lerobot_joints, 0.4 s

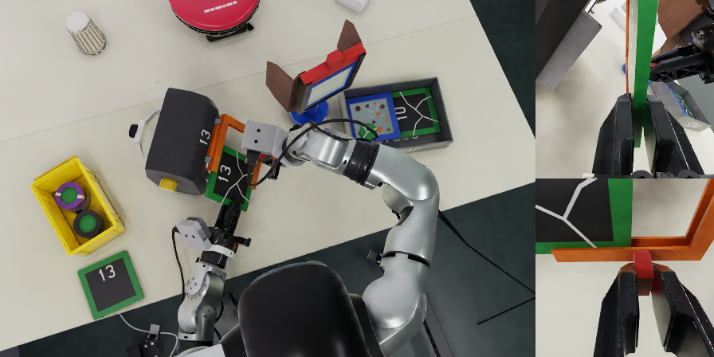R joints -76 -47 61 4 58 62 22, 326 -49 81, 23 43 -87, 88 -47 1, 10. L joints 10 15 -16 -25 -48 17 -6, 259 34 88, 83 -55 -9, -35 -65 67, 7. Camera 81 20 955, 23 -7 -97, -28 -96 0
{"right_j1.pos": -75.7, "right_j2.pos": -46.8, "right_j3.pos": 60.6, "right_j4.pos": 4.4, "right_j5.pos": 57.9, "right_j6.pos": 62.2, "right_j7.pos": 22.4, "right_grip.pos": 12, "left_j1.pos": 10.4, "left_j2.pos": 14.8, "left_j3.pos": -16.0, "left_j4.pos": -25.1, "left_j5.pos": -48.5, "left_j6.pos": 16.7, "left_j7.pos": -5.9, "left_grip.pos": 9}

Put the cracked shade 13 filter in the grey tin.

{"right_j1.pos": -75.7, "right_j2.pos": -46.8, "right_j3.pos": 60.6, "right_j4.pos": 4.4, "right_j5.pos": 57.9, "right_j6.pos": 62.2, "right_j7.pos": 22.4, "right_grip.pos": 0, "left_j1.pos": 19.8, "left_j2.pos": 18.8, "left_j3.pos": -14.7, "left_j4.pos": -30.2, "left_j5.pos": -49.3, "left_j6.pos": 14.1, "left_j7.pos": -10.1, "left_grip.pos": 0}
